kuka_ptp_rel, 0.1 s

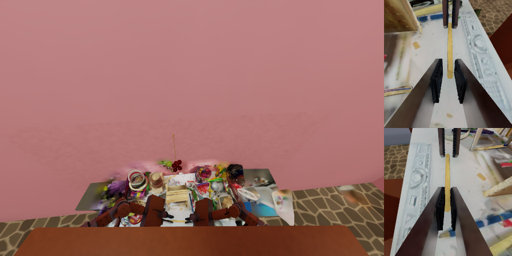R joints 110 -77 -141 -76 63 50 -61, 257 15 17, 4 71 -70, 100 -5 1, 7. L joints -84 -70 137 -102 -47 54 59, 265 112 17, -4 -71 -71, -100 5 0, 16. Torso joints 90. Base. Camera 55 1 871, 75 -1 -66, -1 -100 1

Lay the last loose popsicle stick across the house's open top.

R: PTP_REL {A1 0.09, A2 0.07, A3 -0.14, A4 0.06, A5 0.20, A6 0.30, A7 -0.11}
R: GRIP(2.9)
L: PTP_REL {A1 -0.04, A2 -0.01, A3 -0.01, A4 -0.02, A5 0.04, A6 -0.05, A7 -0.04}
L: GRIP(8.1)
